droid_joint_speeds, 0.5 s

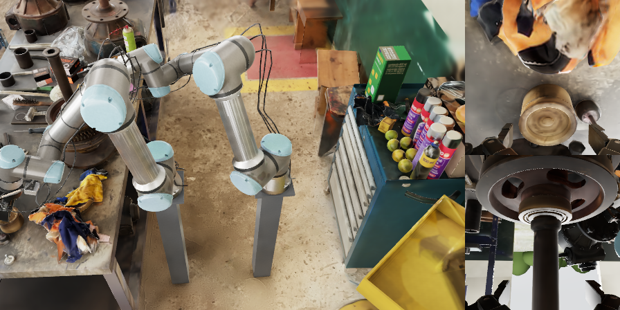R joints 135 -68 102 -189 -38 -21, 232 498 365, -17 95 -26, -98 -18 0, 88. L joints 178 -79 127 -160 -89 -1, -120 760 87, 0 38 -93, -100 0 0, 88. Camera -1021 39 1317, 67 -6 -74, -9 -100 1

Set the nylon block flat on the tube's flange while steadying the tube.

[0.08, 0.11, -0.12, -0.03, -0.08, 0.05, 0.20, 0.00, 0.13, 0.04, -0.17, 0.00, 0.00, 0.00]
